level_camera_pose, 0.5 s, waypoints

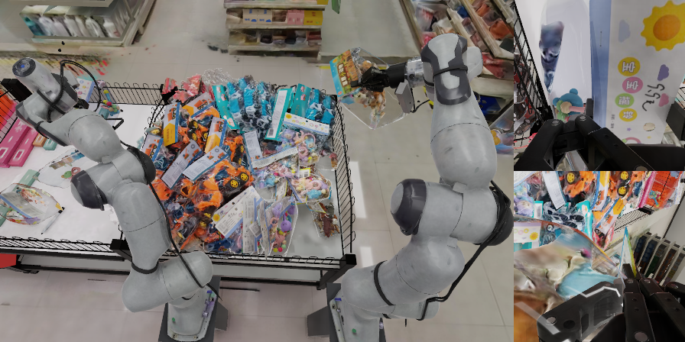R 339 695 764, -79 53 31, -59 -79 -14, 0. L -765 878 832, -16 91 37, -97 -21 9, 71. Camera 1343, -1 86 51, 100 1 0
R585674441421553531441421486000 L309719458484591537403479509071

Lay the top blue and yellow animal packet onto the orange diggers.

R585674440421553531441421486000 L308740463484592537402480508032
